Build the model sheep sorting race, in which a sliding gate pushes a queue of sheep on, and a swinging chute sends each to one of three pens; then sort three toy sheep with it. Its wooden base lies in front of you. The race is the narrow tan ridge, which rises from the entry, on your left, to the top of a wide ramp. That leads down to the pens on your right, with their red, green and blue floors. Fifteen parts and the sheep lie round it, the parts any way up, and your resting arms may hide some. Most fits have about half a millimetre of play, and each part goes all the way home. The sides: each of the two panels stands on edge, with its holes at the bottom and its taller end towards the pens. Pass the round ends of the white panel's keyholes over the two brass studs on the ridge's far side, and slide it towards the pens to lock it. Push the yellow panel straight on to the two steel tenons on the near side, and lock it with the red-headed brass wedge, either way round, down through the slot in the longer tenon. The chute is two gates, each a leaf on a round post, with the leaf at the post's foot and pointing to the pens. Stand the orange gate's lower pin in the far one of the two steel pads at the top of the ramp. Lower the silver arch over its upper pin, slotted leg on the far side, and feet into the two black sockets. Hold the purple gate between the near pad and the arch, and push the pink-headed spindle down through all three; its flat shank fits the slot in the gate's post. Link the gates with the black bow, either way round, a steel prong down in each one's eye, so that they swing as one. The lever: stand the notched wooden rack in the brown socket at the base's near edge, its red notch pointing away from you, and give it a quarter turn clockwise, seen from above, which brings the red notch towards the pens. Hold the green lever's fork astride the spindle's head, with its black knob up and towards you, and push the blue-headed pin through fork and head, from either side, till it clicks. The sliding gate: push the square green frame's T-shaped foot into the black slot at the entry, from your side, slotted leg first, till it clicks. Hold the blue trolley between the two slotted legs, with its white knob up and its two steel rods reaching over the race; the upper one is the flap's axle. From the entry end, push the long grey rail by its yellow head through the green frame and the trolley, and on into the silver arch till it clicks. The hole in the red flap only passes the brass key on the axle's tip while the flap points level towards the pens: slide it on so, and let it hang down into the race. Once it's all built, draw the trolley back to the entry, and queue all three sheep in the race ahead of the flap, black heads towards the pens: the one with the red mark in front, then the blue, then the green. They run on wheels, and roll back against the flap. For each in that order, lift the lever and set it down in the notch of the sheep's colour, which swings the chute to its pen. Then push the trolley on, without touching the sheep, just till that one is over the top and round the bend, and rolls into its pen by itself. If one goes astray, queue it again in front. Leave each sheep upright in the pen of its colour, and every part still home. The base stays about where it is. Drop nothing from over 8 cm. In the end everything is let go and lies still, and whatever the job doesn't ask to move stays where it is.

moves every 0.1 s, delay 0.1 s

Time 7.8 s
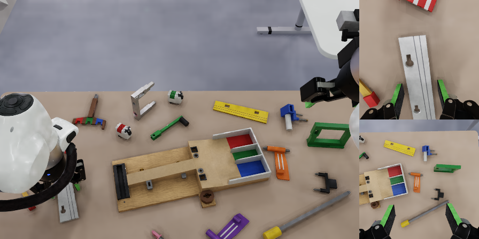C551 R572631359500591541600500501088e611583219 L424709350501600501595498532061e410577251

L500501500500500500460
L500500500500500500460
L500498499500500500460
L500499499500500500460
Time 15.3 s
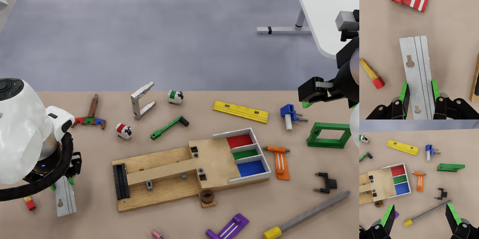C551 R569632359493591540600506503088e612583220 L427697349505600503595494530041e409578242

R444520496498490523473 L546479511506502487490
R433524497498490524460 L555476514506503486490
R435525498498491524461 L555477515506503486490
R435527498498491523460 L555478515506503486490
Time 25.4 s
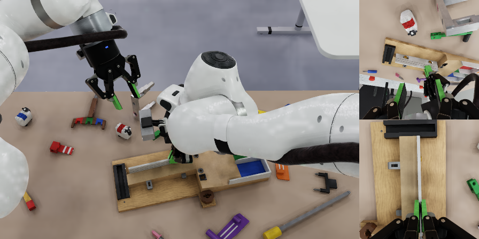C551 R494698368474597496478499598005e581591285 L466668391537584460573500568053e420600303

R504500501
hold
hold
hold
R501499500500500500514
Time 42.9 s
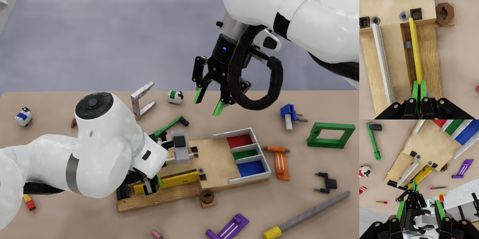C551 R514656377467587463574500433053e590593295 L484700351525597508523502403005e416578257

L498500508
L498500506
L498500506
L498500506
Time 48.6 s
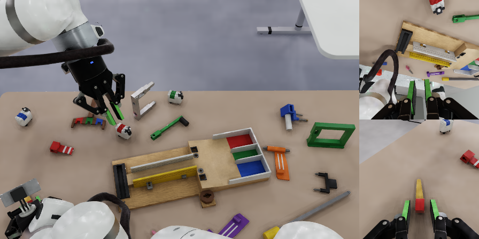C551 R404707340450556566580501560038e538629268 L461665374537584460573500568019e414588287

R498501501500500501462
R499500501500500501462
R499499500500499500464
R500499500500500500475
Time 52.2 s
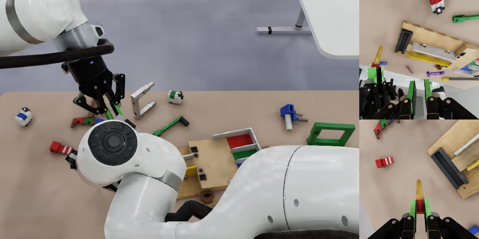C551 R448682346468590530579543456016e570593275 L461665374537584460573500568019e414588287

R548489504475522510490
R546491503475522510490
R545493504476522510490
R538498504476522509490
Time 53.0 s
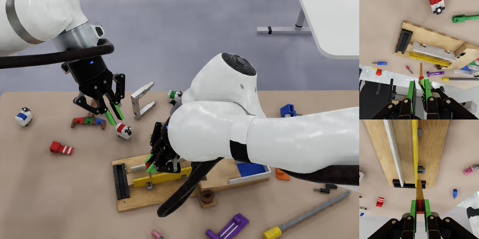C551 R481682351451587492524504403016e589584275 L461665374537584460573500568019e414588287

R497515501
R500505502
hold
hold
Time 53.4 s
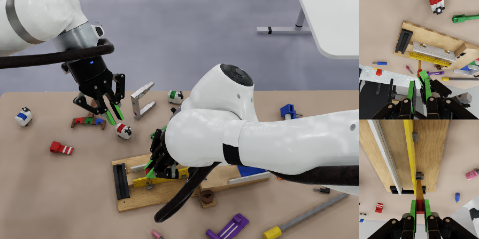C551 R480686351451587492522504403016e587585276 L461665374537584460573500568019e414588287

hold
R499502500
R498504500
R498505501
R498505501
R499504501
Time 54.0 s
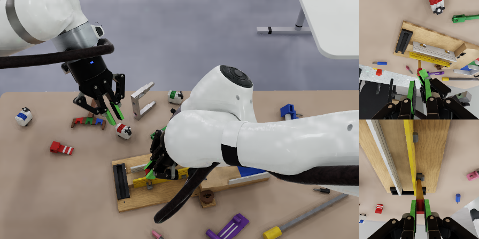C551 R480687351451587492522504403016e587585277 L461665374537584460573500568019e414588287

R499504500
R499505500
R499506500
R499504501
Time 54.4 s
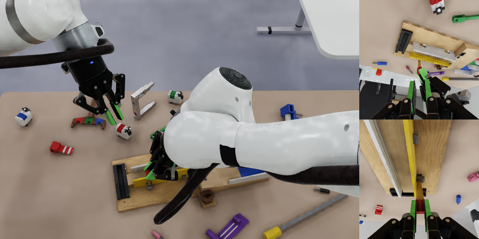C551 R479688351451587492522504403016e586585277 L461665374537584460573500568019e414588287

hold
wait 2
R500504500
R499508500
R499507500
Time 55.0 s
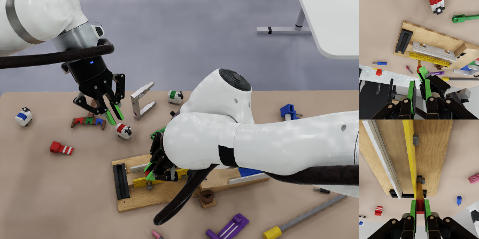C551 R479690351451587492522504403016e585586278 L461665374537584460573500568019e414588287

R499506501
R500505500
R500506500
R500505500
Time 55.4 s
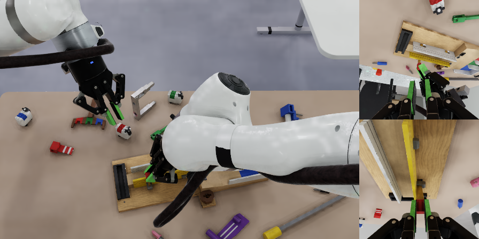C551 R479692351451587492522504403016e585586278 L461665374537584460573500568019e414588287

R500504500
R500505500
R500506500
R500505500
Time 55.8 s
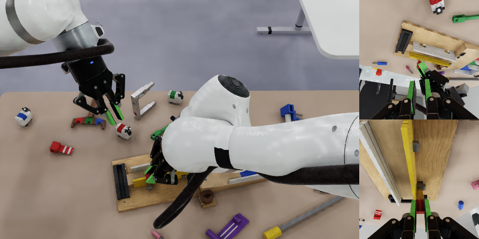C551 R479693351450586492522504403016e584586279 L461665374537584460573500568019e414588287

R500505500
R500505500
R500505500
R500505500
R500505500
R500505500
R500505500
R500504500
R500504500
R500504500
R500505500
R500504500
R500503500501500499514
R500501500501500499513
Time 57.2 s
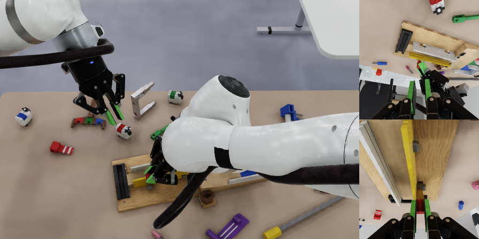C551 R479693351450586492522504403016e584587279 L461665374537584460573500568019e414588287

R500500500500500500513
R501498500500500500506
R505491501
R508485500
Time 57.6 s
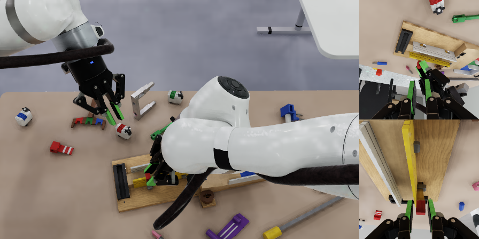C551 R479693352450587493522505403029e585586279 L461665374537584460573500568019e414588287

R522476503499502497500
R533471506499504494500
R552481515499506491500
R564494520499508488500
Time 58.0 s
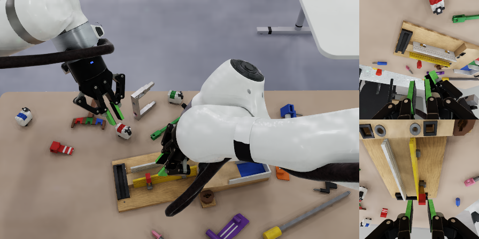C551 R489684355454589494518503402029e590583275 L461665374537584460573500568019e414588287

R571507525499509487500
R567506524500508488500
R566507522500508489500
R567510523499508489500
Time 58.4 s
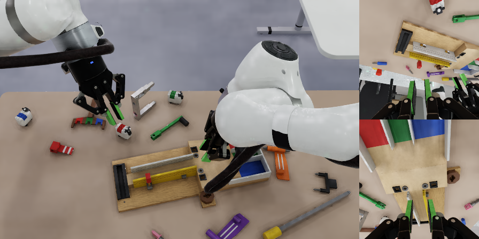C551 R517686365470595498507500400029e597581273 L461665374537584460573500568019e414588287

R566511524499508489505
R566511525499508489505
R564512524499508488506
R561512523499508488500
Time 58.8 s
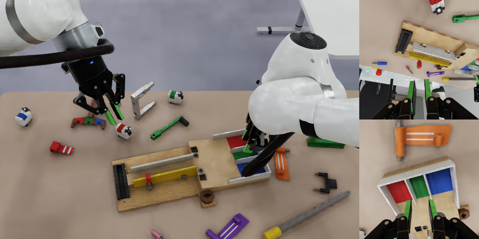C551 R546691376485599500494499400034e601581275 L461665374537584460573500568019e414588287

R544508518500507489500
R531506513500507490500
R513502505499504494500
R505500502
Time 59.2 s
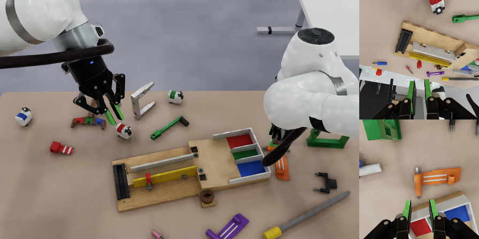C551 R562695382499600500485500401035e601582278 L461665374537584460573500568019e414588287

R500498500
hold
hold
hold
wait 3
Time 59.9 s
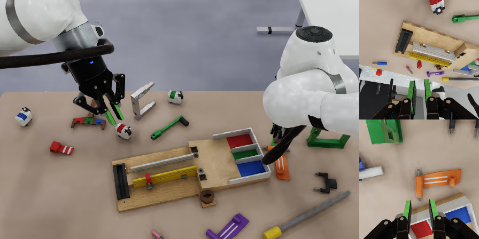C551 R563695382500600499484499401035e600582280 L461665374537584460573500568019e414588287

hold
R500505500
R500510500
R499517501
R498521502499499500500
R498521502
R499520502
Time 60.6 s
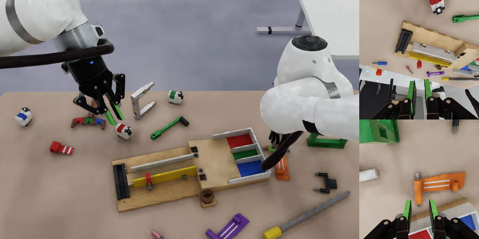C551 R563703382500600498485498401035e598584282 L461665374537584460573500568019e414588287

R500514502
R500510501
R500505501
R500505501
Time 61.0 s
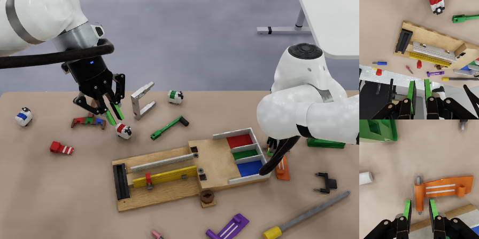C551 R563707382500600498485498401035e597585284 L461665374537584460573500568019e414588287

R500503501501500501465
R499502501501500501465
R500501500500499500467
R500500500500499500478
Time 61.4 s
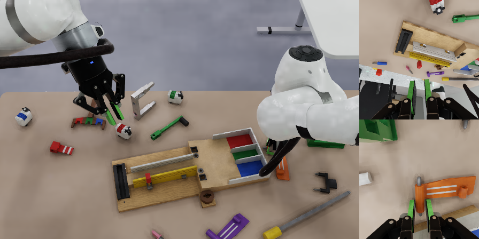C551 R563708383500600498485498401015e597585284 L461665374537584460573500568019e414588287

R500500500500500500485
R500500501500500500485
R500500501500500500485
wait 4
R500493500
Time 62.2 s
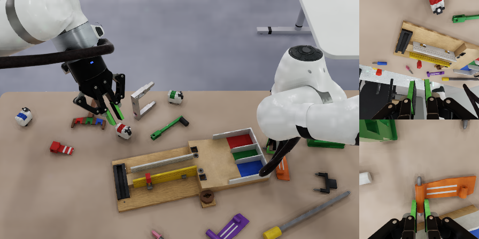C551 R563707383500600498485498401015e597585284 L461665374537584460573500568019e414588287

R500486500
R501474499
R501468499
R501480499
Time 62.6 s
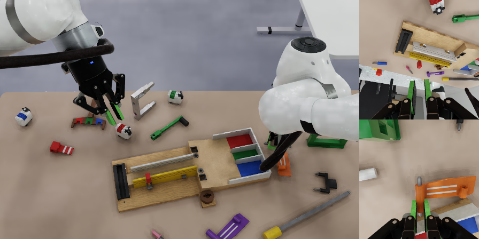C551 R562700383500600498485498401015e598584282 L461665374537584460573500568019e414588287

R501495500
R501505500
hold
hold
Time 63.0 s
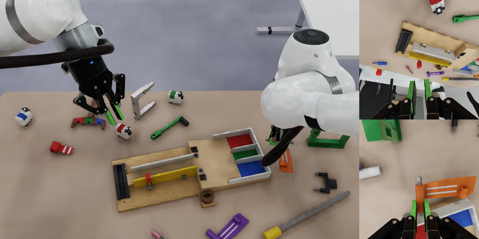C551 R562697383500600498485498401015e600583280 L461665374537584460573500568019e414588287

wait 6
R495491499502500504490 L501499499497493500500
R491482498503500507490 L503498498495487500500
R475470494504499513490 L509496493490477498500
R463466492505499515490 L515494489486469498500
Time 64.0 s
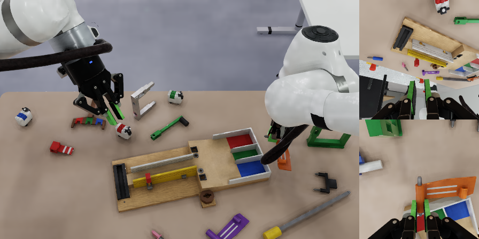C551 R558690382490599502485501401015e602581275 L462664373545580461558507581019e413586284

R451465490506499517490 L520492485485464498500
R450467489506499517490 L523491483484463499500
R448469489506499518490 L526491481484462498500
R448471490506499517490 L525493482484462498500
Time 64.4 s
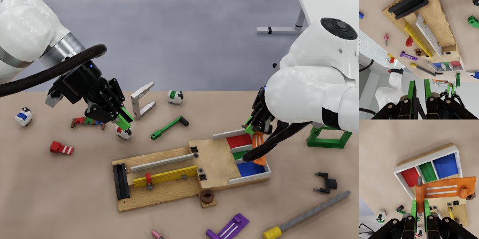C551 R540677378469594510485506401015e605578268 L470660368563572471515526595019e411582273

R446472489506499517490 L526493483484462498500
R445472489506499518490 L527492482484462498500
R447476490507499519490 L528494484484462499500
R449479491507499519490 L527496484484462499500
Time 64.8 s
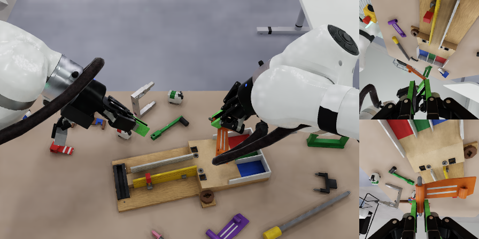C551 R514663373443580519484512402015e606577263 L482657360576565497459551575019e409578251

R462489493506499516490 L528497486484463499500
R474496496505499514490 L527500488484462499500
R490501500503500508490 L526507495487470499500
R496500501501500503490 L524513501491479499500
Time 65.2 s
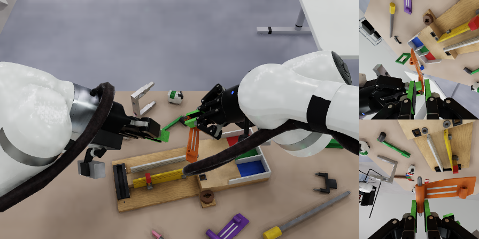C551 R503660371429566523482515403015e604578263 L493657355572566522431565532019e410578237

R499499501 L516514507495490499500
L512510507
L507503503
L503501501
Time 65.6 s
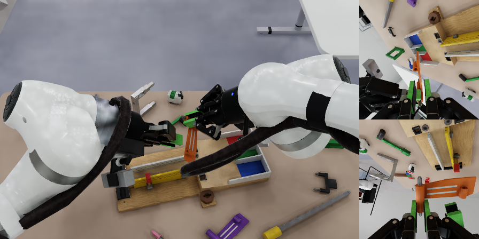C551 R503660371429566523482515403015e604578263 L498661357570567525429566523019e411578238

hold
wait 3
L506505502501501500500
L511510503501502501500
L514513504
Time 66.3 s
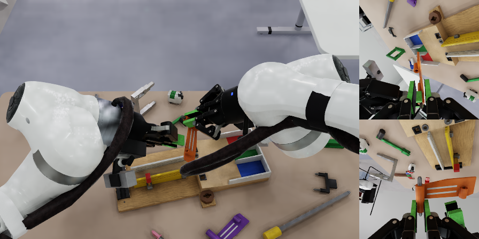C551 R502660371429566523482515403015e604578263 L499662357570567525429566524019e412578240

L512510505
L509508504
L507507503500501500500
L505505502
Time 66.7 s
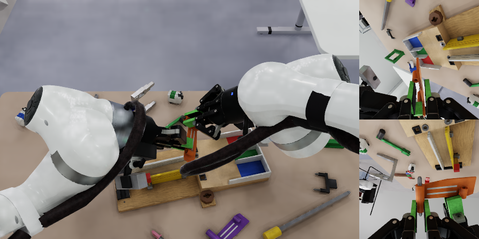C551 R502660371429566523482515403015e604578263 L504667358570567524429565525019e414578245

L505504502
L505504502
L506505503
L505505503
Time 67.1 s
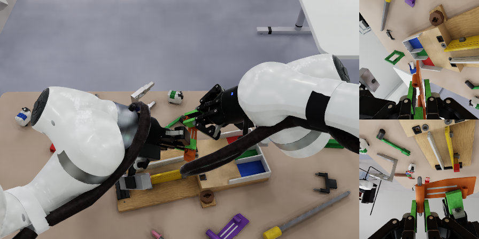C551 R502660371429566523482515403015e604578263 L505668359570567524429566525019e414578247

L504503502500500500481
L502501501500500500481
L500500501500500500484
L501500500500500500494
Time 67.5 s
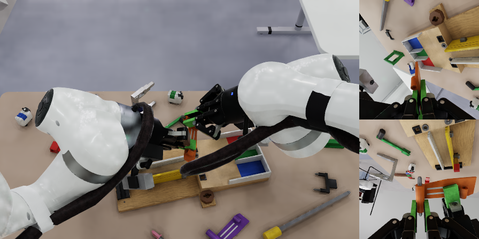C551 R502660371429566523482515403015e604578263 L506669359570567524429565525005e415578249

hold
hold
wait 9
R500499500500500500514
R501499500500500500512
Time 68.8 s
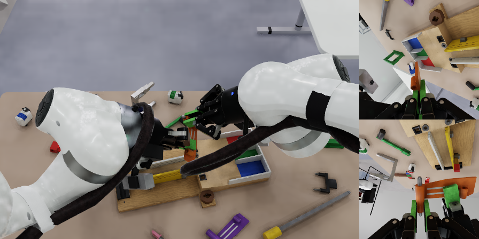C551 R502660371429566523482515403015e604578263 L506669360570567524429565525005e415578249

R501498499500500500512
R502498499500500500506 L498501501
R509492498 L496502502
R515487496 L498501501
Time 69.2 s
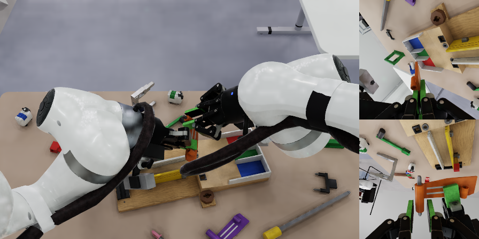C551 R503659371429566523482515403027e605577262 L507669360570567524429566525005e415578249

R520482493
R520483492
R520487494500497497500 L500501500504507502496
R520490495501495495500 L500501500509514503496
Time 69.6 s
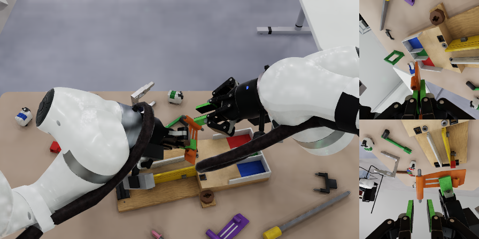C551 R510652369429567523484516403027e611577257 L507669359570567523429564530005e415578250

R537492498502487489500 L501501502513521504496
R553493499504480483500 L502501503516526505496
R568495504503477480500 L504502503517529505496
R568499505504476480500 L503503504517530505496
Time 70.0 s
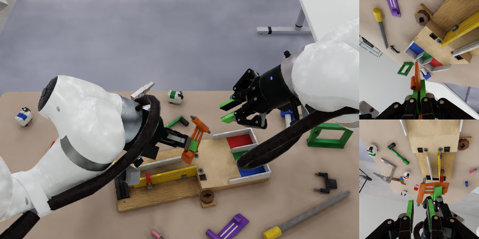C551 R526650368438578512508522403027e614576254 L507670360572568514440550563005e415578253

R566505506504476479500 L504504504518530505496
R567506508504477479500 L505503505518530505496
R567506508504477479500 L506503505518530504496
R568507508505476479500 L505504505517530504496
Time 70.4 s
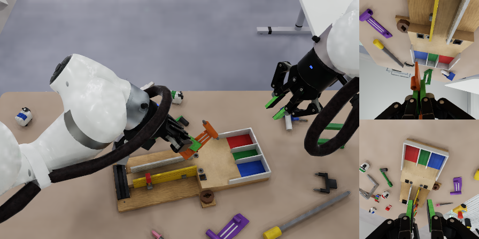C551 R557652371465594499553519417027e615576257 L510672361569572499479521596005e417579263

R564508508505476478500 L504504505517530503496
R560508508505476478500 L505504505517530503496
R541505506504481483500 L505504506517530503496
R525503504502486488500 L505505506517530503496
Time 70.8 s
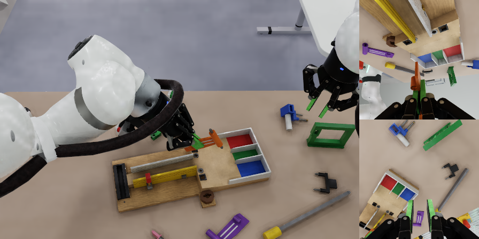C551 R578655374492600499579506440027e614577259 L511674363564576490519498598005e419581270

R511500500501493493500 L506505505516531503496
R505500500 L506505505516531503496
R503499500 L506504506515531504496
R504499500 L505505506515531504496
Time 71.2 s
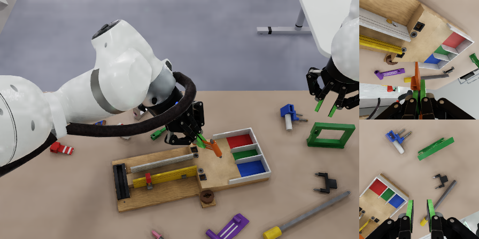C551 R582655375500600500585500448027e614577259 L513676365552583481566475571005e422585278

R504499500 L505505505514532504496
R504500500 L506505506514532503496
R503500500 L506505506513532504496
R503500500 L506505506512532505496
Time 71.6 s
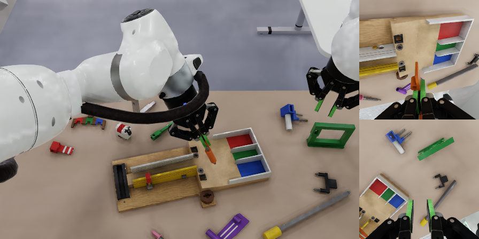C551 R582655375500600500585500448027e614577259 L515679367540589478589468531005e425588284

R503500500 L506506506511533506496
R503500500 L506506507511533505496
R503500500 L505506507509533506496
R503500500 L504505506509533507496
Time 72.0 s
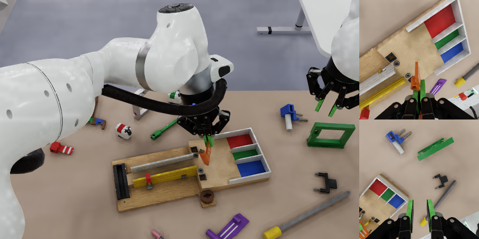C551 R582655375500600501585500447027e614577259 L517682369519596479593475472005e431594291

R502500499 L505505507508534508496
L506506506507533508496
L505507507505533509496
L505507507504533510496
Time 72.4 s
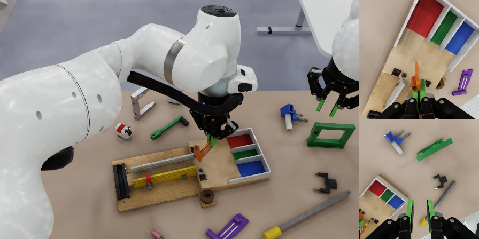C551 R583655375500600500585500447027e614577259 L519685371501599483573488432005e438600295

L504507506503533511496
L504507505503533512496
L502511504502525509496
L501514503501516507496
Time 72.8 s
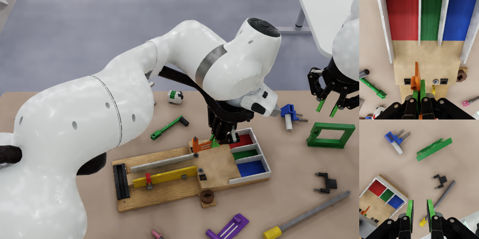C551 R583655375500600500585500447027e614577259 L521689373479597492533500406005e446608298

L498514503500507503496
L500511503
L501504501
hold
